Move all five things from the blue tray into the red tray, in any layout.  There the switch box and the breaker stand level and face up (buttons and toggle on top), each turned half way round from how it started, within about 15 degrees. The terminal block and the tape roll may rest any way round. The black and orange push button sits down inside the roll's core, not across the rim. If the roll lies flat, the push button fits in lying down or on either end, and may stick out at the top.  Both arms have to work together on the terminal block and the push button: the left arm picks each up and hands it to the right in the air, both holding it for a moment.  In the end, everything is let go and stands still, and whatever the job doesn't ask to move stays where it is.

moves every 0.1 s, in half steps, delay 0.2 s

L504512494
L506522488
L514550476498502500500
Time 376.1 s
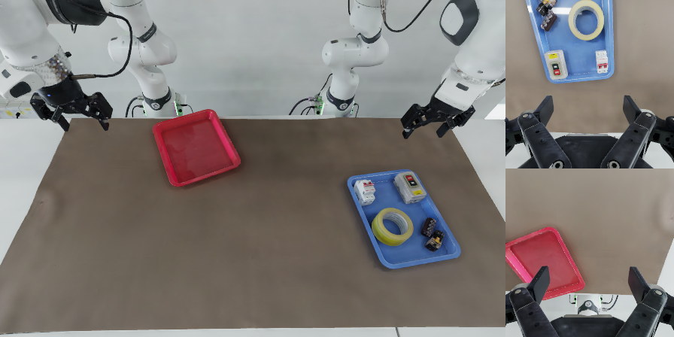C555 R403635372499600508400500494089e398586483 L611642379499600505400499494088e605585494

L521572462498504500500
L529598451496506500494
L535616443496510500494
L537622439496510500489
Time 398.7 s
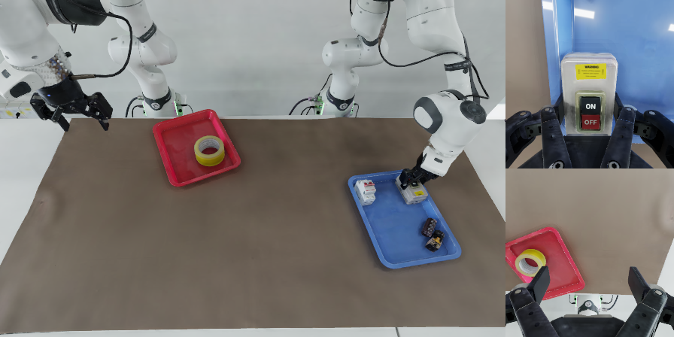C555 R403635372499600508400500494089e398586483 L641715387500600499402500481060e610588485

L506496500
L506496500
L506496500
L506496500
L506496500
L506498502
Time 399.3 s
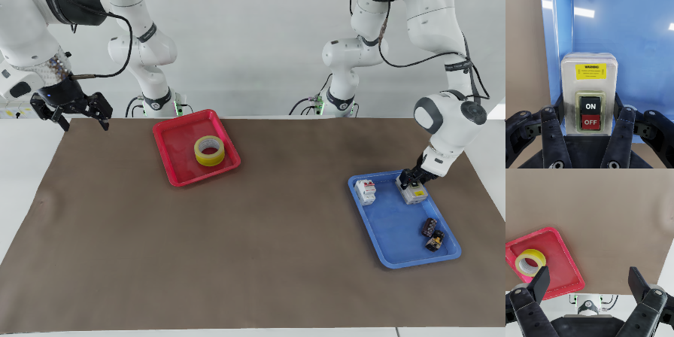C555 R403635372499600508400500494089e398586483 L641715387500600500402500481060e610588485

L504498502
L504498502
L504498502
hold
hold
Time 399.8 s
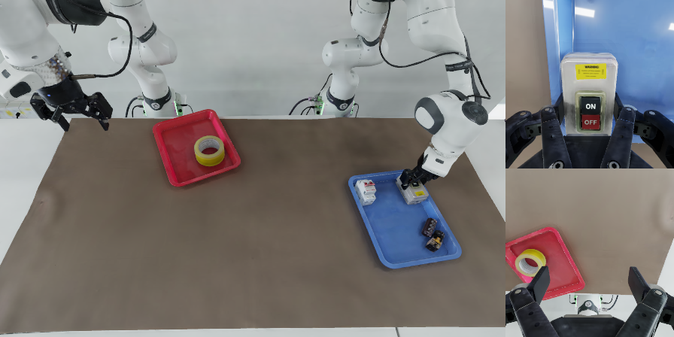C555 R403635372499600508400500494089e398586483 L642715387500600500402500481060e611588484

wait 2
L500484504
L498468506
L496434508
L494400508
L480368512498508498490
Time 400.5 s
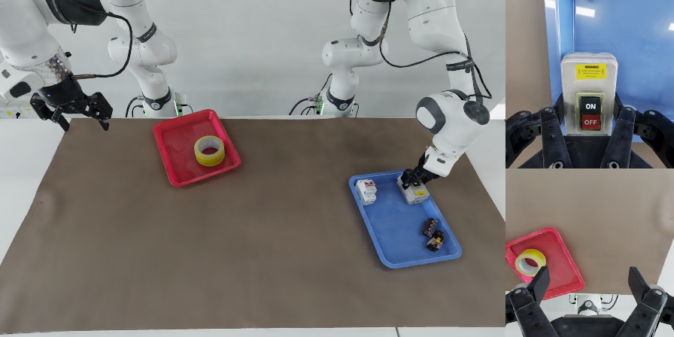C555 R403635372499600508400500494089e398586483 L643713387499600501402500480060e611587486

L466350517498514498490
L429368527496530496490
L393392532496544496490
L347436541496564496490
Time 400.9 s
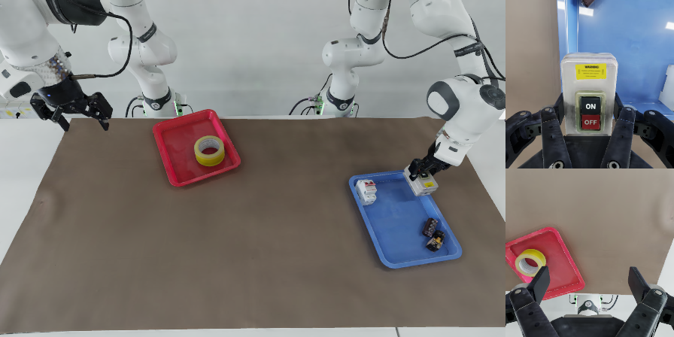C555 R403635372499600508400500494089e398586483 L641695388499600501402499482060e609585493

L319470552498578498490
L303494566498588498490
L300502574498592498490
L304500576496592498490
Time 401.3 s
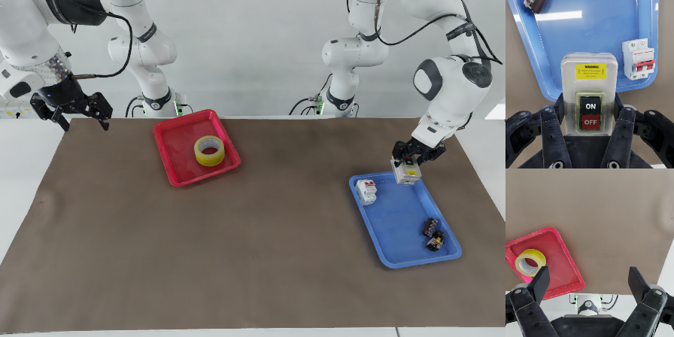C555 R403635372499600508400500494089e398586483 L618688391499600501401499514060e606583503

L310494574496590498490
L315490572494588500490
L315488570494588500490
L315488570496586502490
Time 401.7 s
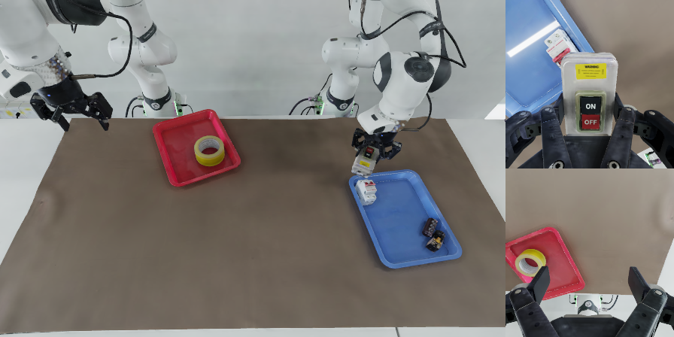C555 R403635372499600508400500494089e398586483 L589688399501600502416499554060e604583510

L315488570496586504490
L315490570498586504490
L317488568498586504490
L315488564498586504490
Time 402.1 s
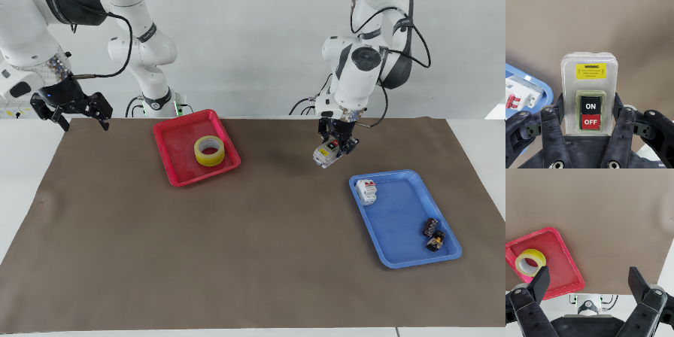C555 R403635372499600508400500494089e398586483 L562688407501600501445500583060e602583512

L313488556498586504490
L309492552500586504490
L305496548502586502490
L301500546504588502490
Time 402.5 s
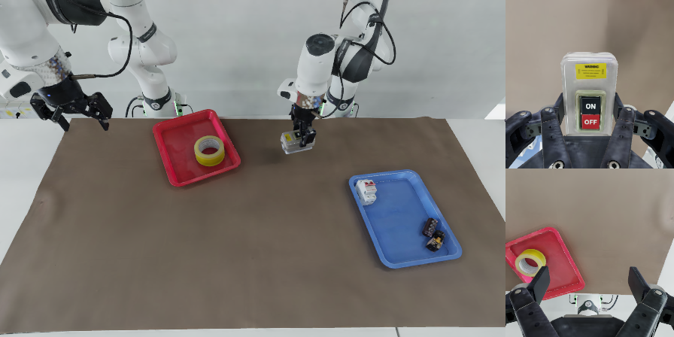C555 R403635372499600508400500494089e398586483 L536686417501600499483501598060e599583511

L301500546504588500490
L301500546504588500490
L303500546502586500490
L305498544500588498490
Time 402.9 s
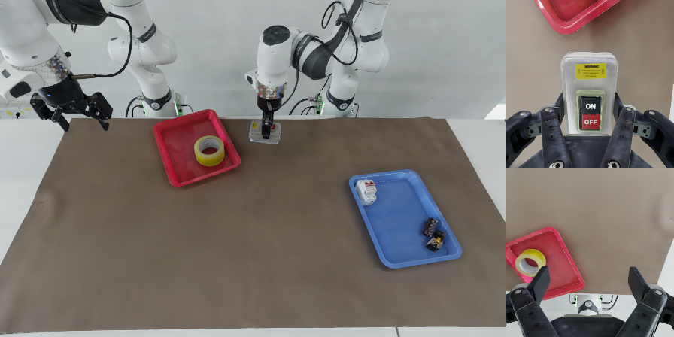C555 R403635372499600508400500494089e398586483 L508685425499600500523500597060e592584503

L305498544500588498490
L303496544500588498490
L301498544500588498490
L299498544500588500490
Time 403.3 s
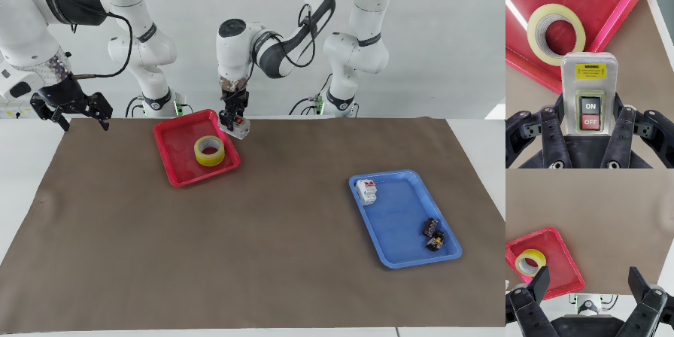C555 R403635372499600508400500494089e398586483 L481685432500600500560500580060e580589492

L297498544500586500490
L303502544500582500490
L309506542500578500490
L343520535502564500490
